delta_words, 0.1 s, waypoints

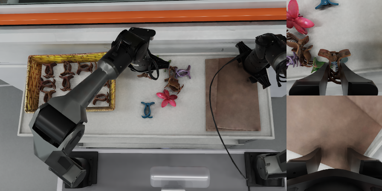R 265 906 312, -2 100 4, -46 -5 89, 51. L -68 831 309, 8 99 11, -98 6 20, 19. Camera 846, -9 96 25, 100 9 0

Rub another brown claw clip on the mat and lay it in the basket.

R right 4 down 4 near 10 tipnear 2 ccw 1 close 1 L right 105 up 18 near 27 tipaway 1 ccw 21 tipright 16 close 19
